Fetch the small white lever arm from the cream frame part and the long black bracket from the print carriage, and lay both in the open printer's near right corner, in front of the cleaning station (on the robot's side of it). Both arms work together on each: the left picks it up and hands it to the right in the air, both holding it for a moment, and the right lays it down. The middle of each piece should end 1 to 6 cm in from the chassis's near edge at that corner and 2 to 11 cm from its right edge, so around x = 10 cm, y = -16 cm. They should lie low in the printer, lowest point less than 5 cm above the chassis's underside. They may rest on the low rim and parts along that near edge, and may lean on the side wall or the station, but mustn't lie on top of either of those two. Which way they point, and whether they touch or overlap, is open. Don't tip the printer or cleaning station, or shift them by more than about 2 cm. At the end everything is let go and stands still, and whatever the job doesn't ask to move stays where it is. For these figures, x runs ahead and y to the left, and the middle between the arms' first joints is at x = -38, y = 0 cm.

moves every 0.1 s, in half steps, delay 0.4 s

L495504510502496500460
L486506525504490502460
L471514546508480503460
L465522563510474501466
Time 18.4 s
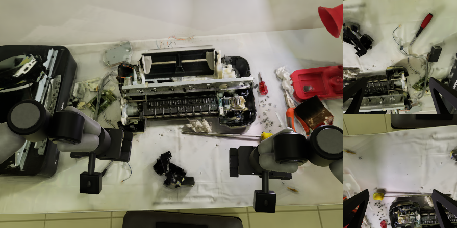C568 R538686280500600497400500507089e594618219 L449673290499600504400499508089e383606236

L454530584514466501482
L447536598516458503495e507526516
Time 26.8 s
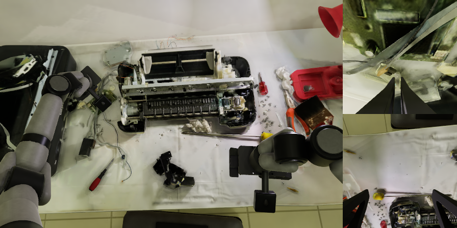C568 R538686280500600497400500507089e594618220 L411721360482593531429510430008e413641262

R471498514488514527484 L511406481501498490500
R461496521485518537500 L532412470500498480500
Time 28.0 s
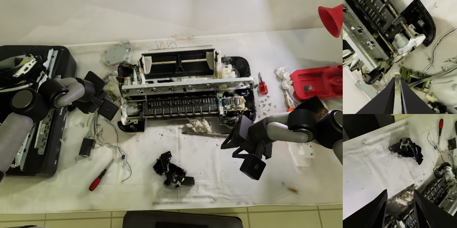C568 R520682293433573485431447548037e589631226 L445690332542589520446542427008e389635240

R444492524480524552500 L595458435492500448500
R446494522480524550500 L595454437494500448500
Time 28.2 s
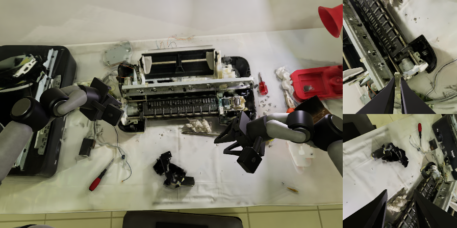C568 R516681295423563487442441556037e588634227 L452687327554582518453547425008e388636237

R450498522480522548500 L592452439494500448500
R457498519483518539500 L576458450495500456500
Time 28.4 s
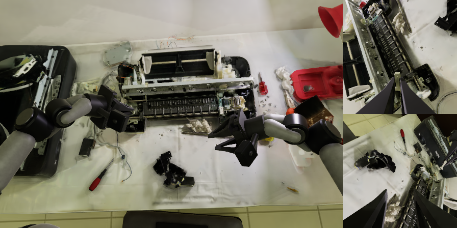C568 R510680299410544491462436567037e584641227 L464683319572567516467554422008e387637233

R463498517484516533500 L567462459497500464500
R473496510490510523500 L546468472500500476500
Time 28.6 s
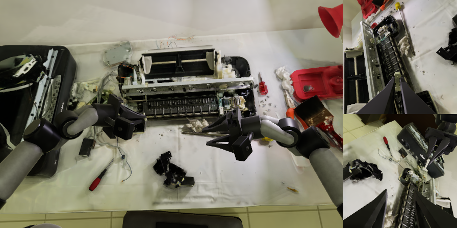C568 R506679302404527497480435573037e581647227 L474679312583554514478556420008e387640230

R478500506493506517500 L533472483503502482500
R486500503497504508500 L516478495503502490500
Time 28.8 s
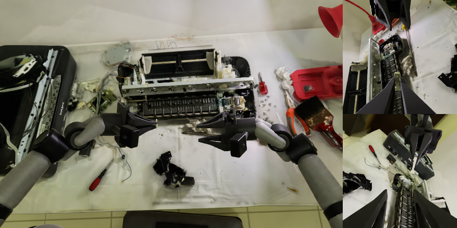C568 R503679304401515501491437577037e578651226 L479677308589544514485556419008e387643228

R492502499 L508482501e497490508
R494502496 L502484506e495486510
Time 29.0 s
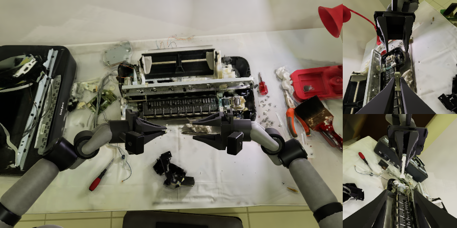C568 R499678305400504506502440580037e575655226 L486675303594532513492556417008e389647225

R494502496 L500486504
R494502496 L499482508
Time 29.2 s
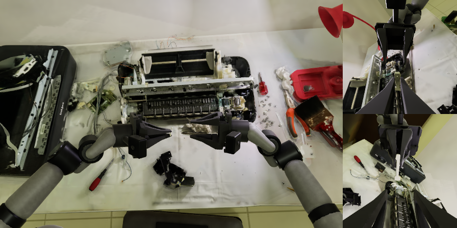C568 R499678306400500508506441581037e574656226 L488674302595528513494556417008e390648225

R496502496 L499482508
R496502498 L500488504
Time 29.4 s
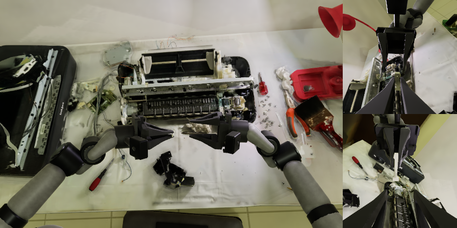C568 R499678306400500508506441581037e574657226 L489675301595527512495555416008e390648225

L500494502
hold
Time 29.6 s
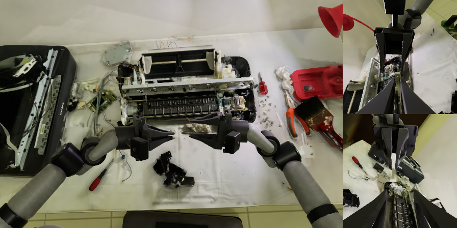C568 R499678306400500508507441581037e574657226 L489674301595528512495555417008e390648225

hold
R492500499
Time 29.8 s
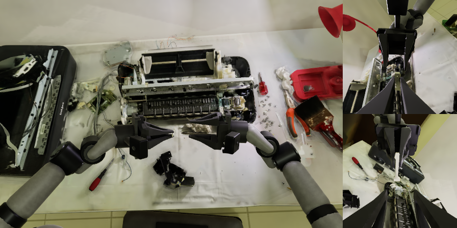C568 R498678306400500508507442581037e574657226 L489673302595527513495556417008e390647225

R484500499
R468500498
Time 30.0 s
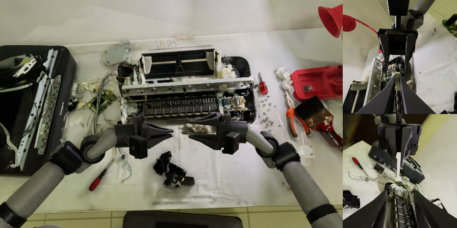C568 R498678306400500508507442581037e574657226 L489673302595527512495556418008e390647225

R454498499
R454498499498498502500
R460498501
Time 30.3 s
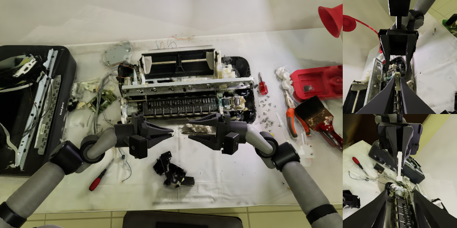C568 R497679306400500508506442581037e574657226 L489673302595527513495556418008e390647225

R474498502
R482496501
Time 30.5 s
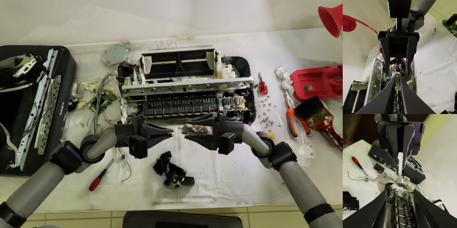C568 R493679306400501508506442581037e572658226 L489673302595527513495556418008e390647225

R492498503
R494498500
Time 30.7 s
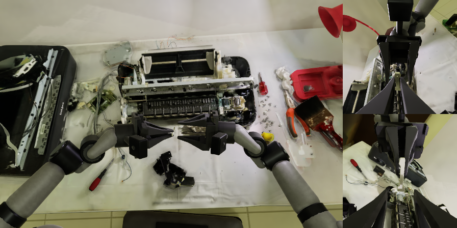C568 R489679306400500507506443582037e571659227 L489673302595527513495556418008e390647225

R496498500500500500471
R498498500500500500471
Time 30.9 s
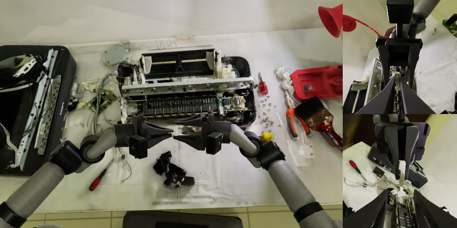C568 R488679306400500507506442581037e570660227 L489673302595527513495556418008e390647225

R498498500500500500484
hold
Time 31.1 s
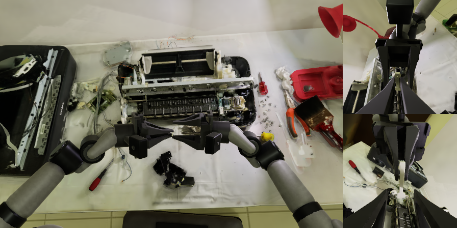C568 R487679306400500507506442581037e570660227 L489673302595527513495556418008e390647225

hold
hold
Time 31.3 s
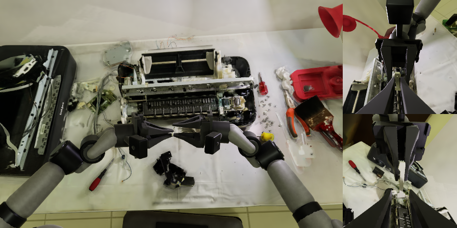C568 R487679306400500508506442581010e570660227 L489673302595527513495556418008e390647225

hold
hold
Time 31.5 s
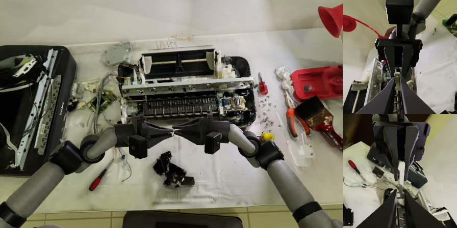C568 R487679306400500508506442581010e570660227 L489673302595527513495557418008e390647225

hold
hold
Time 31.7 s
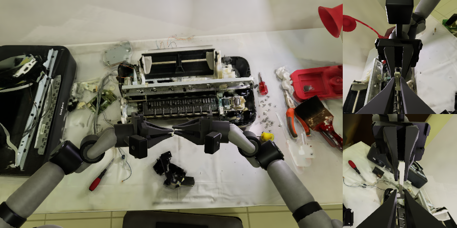C568 R487679306400500508506442582010e570660227 L488673302595527513495557418008e390647225

L500500500500500500515
L500500500500500500515
L500500500500500500510
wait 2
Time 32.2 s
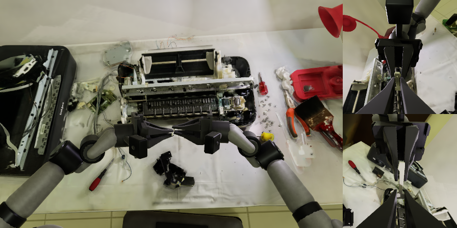C568 R487678306400500507506442581010e570660227 L488673302595527513495557418012e390647226

hold
hold
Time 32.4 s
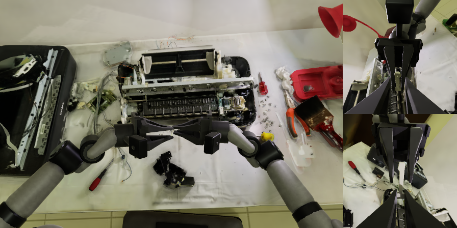C568 R487678306400500507506442581010e570660227 L488673302595527513495557418021e390647226

L492498499
L484494497
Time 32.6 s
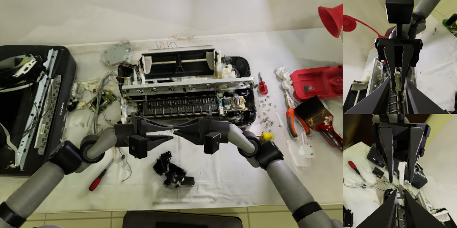C568 R487678306400500507506442581010e570660227 L488673302595527513495557418021e389647226

R506500500 L476498496501502508500
R512502499 L473504492503506514500
R527506506497502490500 L471516488504512524533
R539512509493504483500 L471522488505516534533e481444519
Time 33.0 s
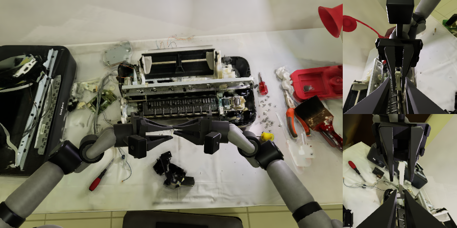C568 R487678306400500507506442581010e570660227 L487672303595527513495557418021e388645226

R555520514490508469500 L481534489510522547519e490452529
R562518521489510463500 L487540493514526557500
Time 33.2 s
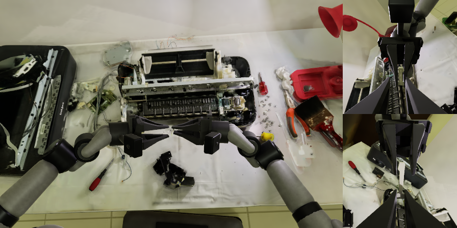C568 R487678306400500507506442581010e570660227 L485671302595530513493558419021e387643226

R573522531486512451500 L496546494513526559500
R575530534484514443500 L500544494513526559500
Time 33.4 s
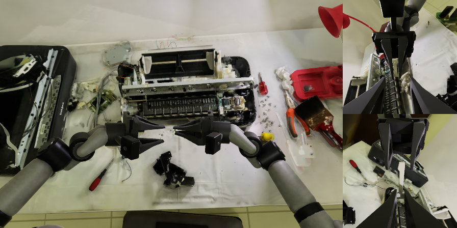C568 R490681306400505508504445583010e573657226 L481674301591540508482557420051e385638228

R575528536485514439500 L502542496514528557500
R573528535483514439500 L502540500514528557500
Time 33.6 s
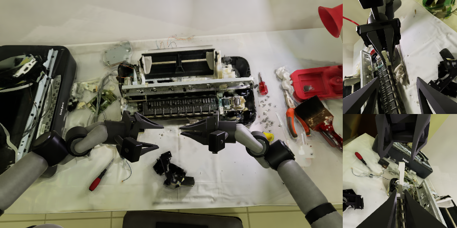C568 R495682307402518510500448586010e577652226 L480679300581558502462555426053e385635230

R573530531481514439500 L502542500513526559500e536512547
R573526533481514439500 L502540500514526557500e538506551
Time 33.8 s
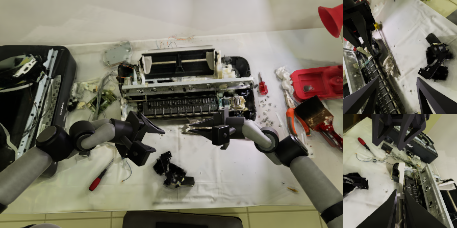C568 R503686311408538514495454589010e582645226 L479685298566575497444547432053e387635233

R571526533481514439500 L497538508514522551500
R569522535482512441500 L497540508511518545500
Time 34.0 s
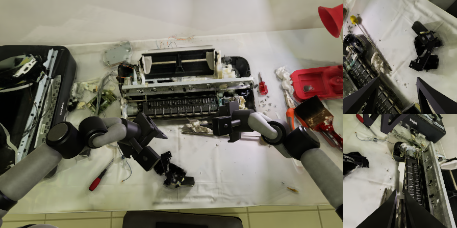C568 R508688314416552516492459591010e584640228 L479688298553584495431540439053e389637236

R561520535484512443500 L498538504509512533500e531494536
R565524537484514443500 L502534500506510524500e523482534
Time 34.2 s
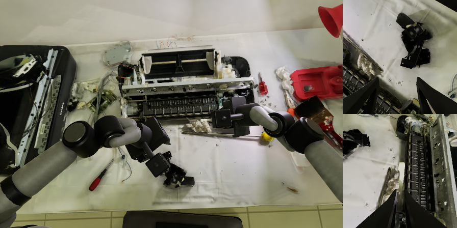C568 R517694318435575515489471595010e586634231 L480695296529596494416522451053e393639242

R553524532484512451500 L497520512507504514500
R544526529487510459500 L497512516505500508500
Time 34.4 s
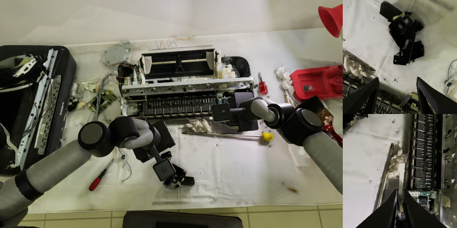C568 R523696320449585513488478597010e585631233 L479698297516599497411513457053e396640245

R530524522490508471500 L500508504
R521522514492506479500 L496504502e501474514
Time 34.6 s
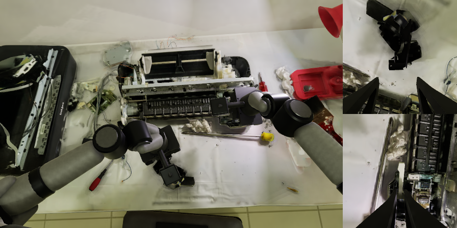C568 R532701324474596508490489599010e581630240 L479704294503600497407502463053e400640248

R513516509495504488500 L496502500e497466514
R504512504 L496496506
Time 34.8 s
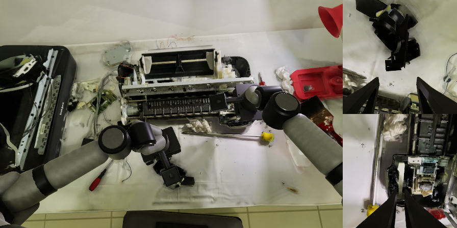C568 R537704327489599504492495600010e578630244 L479704297502600500407501463053e400639250

R504506502 L495498508
R504502500 L496502502
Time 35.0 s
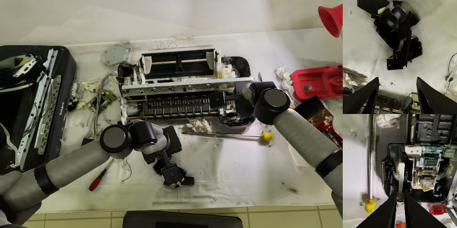C568 R539706328497600501494498600010e575630247 L480705296501600500407501464053e401638251

R504500500
hold
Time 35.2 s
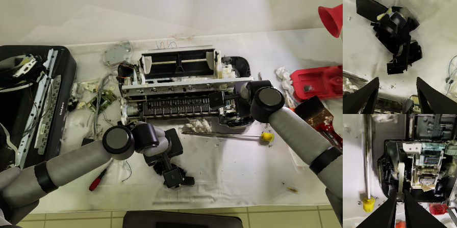C568 R540707329498600501495499600010e574630248 L480705296501600500407500464053e401636252

R504498500
R504498500
